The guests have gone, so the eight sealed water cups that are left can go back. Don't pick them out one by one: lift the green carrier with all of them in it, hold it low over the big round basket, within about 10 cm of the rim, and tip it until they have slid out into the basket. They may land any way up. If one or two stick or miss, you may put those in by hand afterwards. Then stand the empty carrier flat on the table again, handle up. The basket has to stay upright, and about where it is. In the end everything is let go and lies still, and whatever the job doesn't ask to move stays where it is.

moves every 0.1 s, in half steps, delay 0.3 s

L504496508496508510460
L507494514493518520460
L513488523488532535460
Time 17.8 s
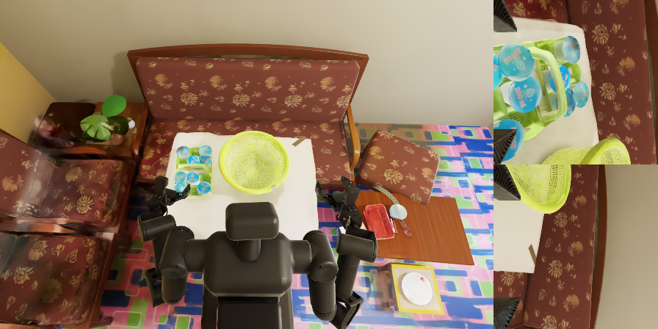C563 R588763373481530593598501519108e576777243 L417792380522556580596501473108e421783259

L515488529484542545468
L516486533480546547484
L513490529478546545492
L512490531476546545500
L512492531474546545500
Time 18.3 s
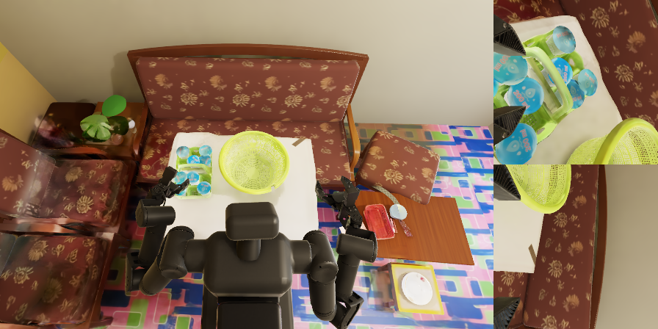C563 R588763373481530593598501519108e576777243 L420790384524570568584520450062e399773271

L508492534474544545500
L506490534474542543500
L508492536468542546500
L506492542464544552500e533426635
L506496548457546558500e559432649
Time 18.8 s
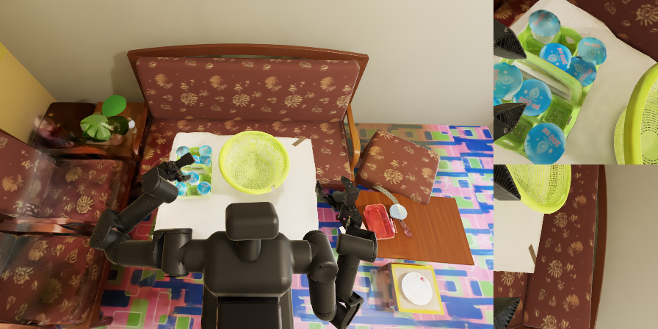C563 R588763373481530593598501519108e576777243 L424790391516590541548530417057e377745300

L507496554453546566500e580430658
L503500558457532566500e595432650
L501502558467520560500e604436629
L502506546482506539500
L501514526491498524500
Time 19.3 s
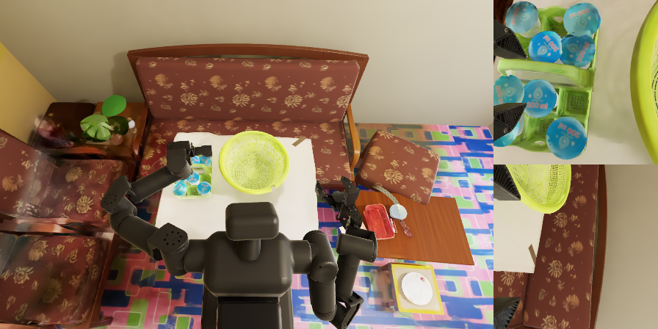C563 R588763373481530593598501519108e576777243 L428791398491599511511512401057e385732326

L501510512495498512500
L498504504
L496498502
hold
hold
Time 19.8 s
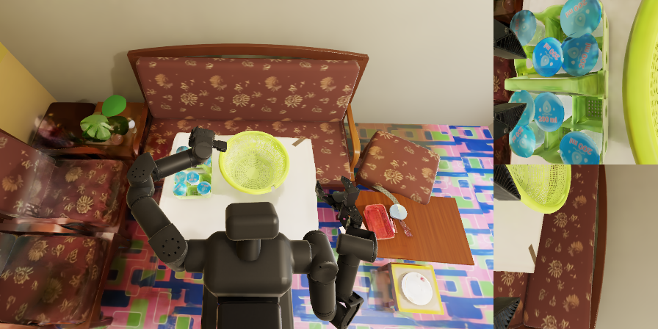C563 R588763373481530593598501519108e576777243 L429793406466594498504500400057e401724344

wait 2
L496524494
L492548490
L485560489500500500490
L484556491500500500490e496504496
L486538495500500500480e500490502
L488518501500500502485
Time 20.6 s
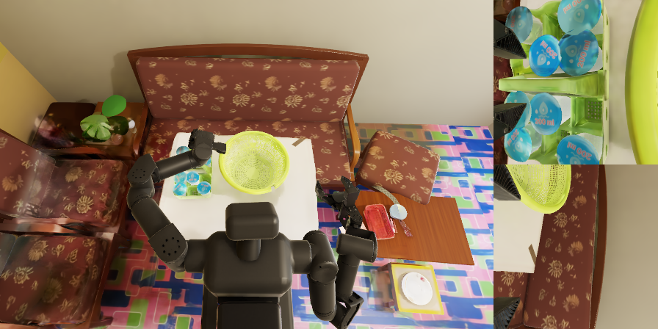C563 R588763373481530593598501519108e576777243 L428799405466594499504500400056e401725344

L496508502500500500460
L498506500500500500462
L500502500500500500473
L500500502502500500484
L500500502502500500484
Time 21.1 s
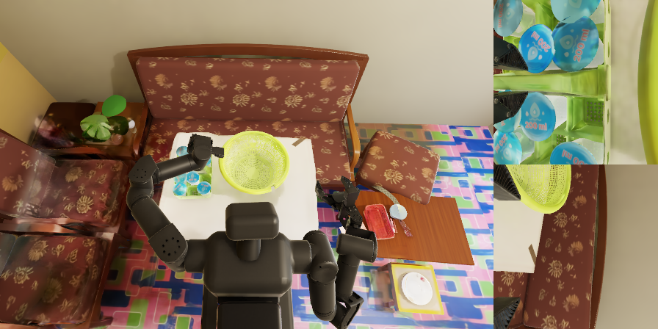C563 R588763373481530593598501519108e576777243 L426806404466594498504500400023e401726343

L500500502502500500484
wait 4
R490500506500496500500 L500486502
R481500515500492500500 L500472502
R461502530502484502500 L500440502
R448504539502476502500e563482515 L501410512e494432502
R432506547502466502500e583476528 L501378524508500496490e490412498
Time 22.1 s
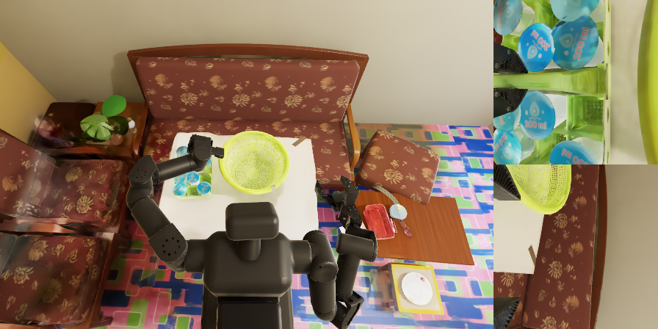C563 R587763374480530593598501521108e578777243 L426806404466594498504499400017e400724343

R424514552500458502500 L501360528508500496490
R414514552502450504500 L509356526508500492490
R415512554504448504500 L517360523508500490490
R416518552504448504500 L537364522508500490490e510422496
R414518550504446504500 L551366526510500490490e524420503
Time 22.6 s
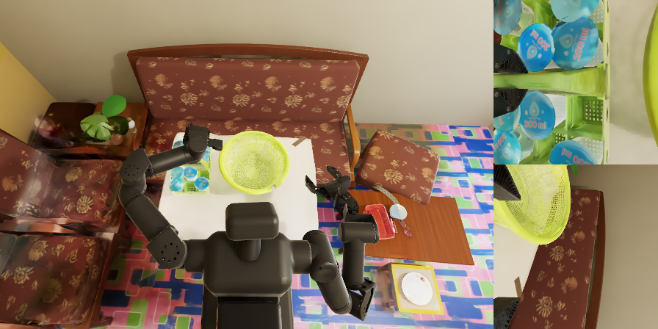C563 R572765385454528584588503547108e592774252 L426785403468595495504496400017e399711343

R414518546502444504500 L573380523510500490490
R414516546504444504500 L587398520509498488490
R414516546504446504500 L607420515507500488490
R412518544504448504500 L615432512508500490490
R410514540504450502500 L619448512506500490490
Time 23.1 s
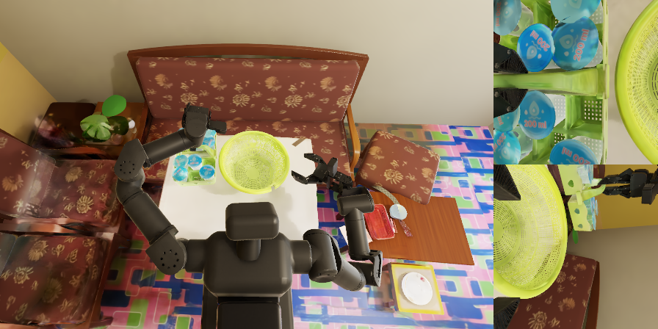C563 R550769396418523553555504583108e605770276 L438759405477597496504497400017e404697344

R406514539504452504500 L621458510506502490490
R403512533506456504500 L621468508506500494490e593468518
R401512529504460504500 L622476504504500496490e603468513
R413508520502474502500 L606478503
R425506516502486502500 L589480510506498498490
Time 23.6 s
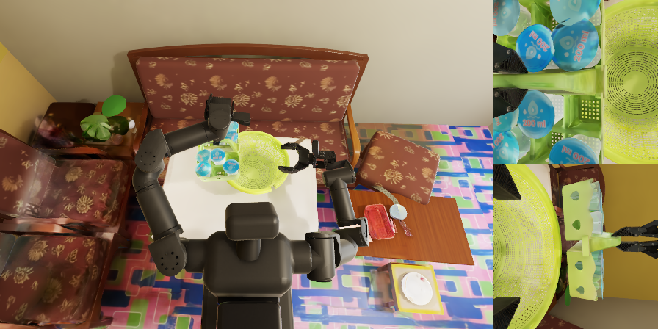C563 R528775404403519513513502599108e599769307 L467750407485599497504498400017e422690350

R446506507502494500500 L566484507
R456506502 L552488503e552480494
R478504501 L528486503e530478491
R490500498 L506478508506500502490
R494496498 L500480508
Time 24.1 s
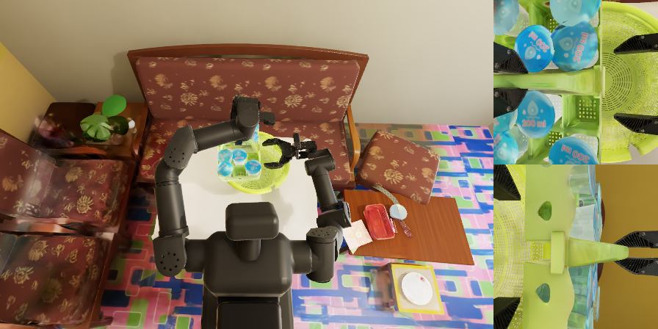C563 R510777407402517497497500600108e586768322 L489750406486599497504498400017e442688353

L500482508
L500482506
L500482506
L502486506
L502492502
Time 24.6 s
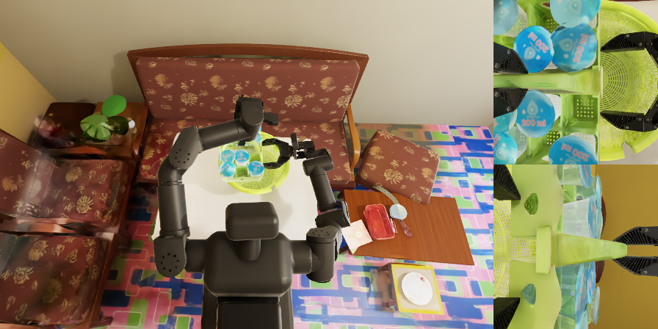C563 R508778407402518497497500600109e585768322 L491750406485599497504498400017e445686352

L502494502
L500496500
hold
hold
hold
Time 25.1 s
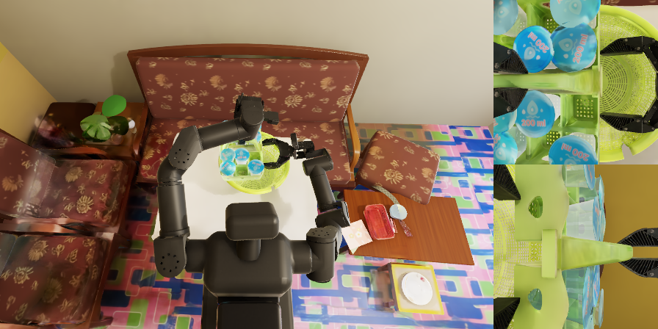C563 R508778407402518497496500600109e585768322 L491748407486599499504499400017e445685352

hold
R502512498 L500496498
R506522496500500496500 L502490496
R502522496498500494500 L516492497
R496516498500500494500 L532498500e538484490
R512498499500500494500 L542502500500500494490e534488492
R530484501500500494500 L538498502502500490490
